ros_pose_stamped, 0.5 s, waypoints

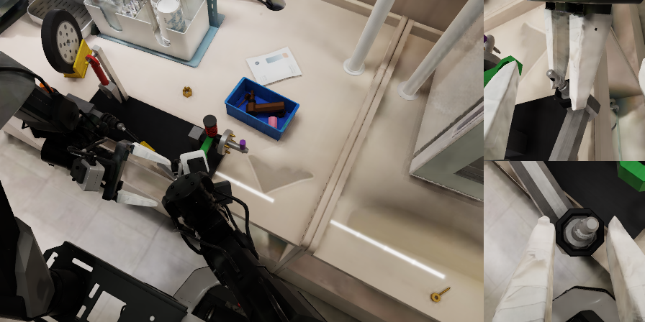R 300 209 60, 46 61 -65, 69 -70 -17, 31. L 260 246 116, 20 -95 -25, -86 -5 -50, 79. Camera 145 13 695, 35 17 -92, 44 -90 0
right_pose: {position: {x: 0.3002, y: 0.2095, z: 0.0596}, orientation: {x: -0.852, y: -0.312, z: -0.353, w: 0.230}}
right_gripper: {position: 0.0305}
left_pose: {position: {x: 0.2598, y: 0.2457, z: 0.1157}, orientation: {x: 0.459, y: -0.644, z: 0.562, w: 0.243}}
left_gripper: {position: 0.0792}

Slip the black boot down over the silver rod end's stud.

right_pose: {position: {x: 0.2986, y: 0.2103, z: 0.0567}, orientation: {x: -0.852, y: -0.316, z: -0.347, w: 0.231}}
right_gripper: {position: 0.0435}
left_pose: {position: {x: 0.2660, y: 0.2473, z: 0.1277}, orientation: {x: 0.473, y: -0.645, z: 0.542, w: 0.255}}
left_gripper: {position: 0.0798}
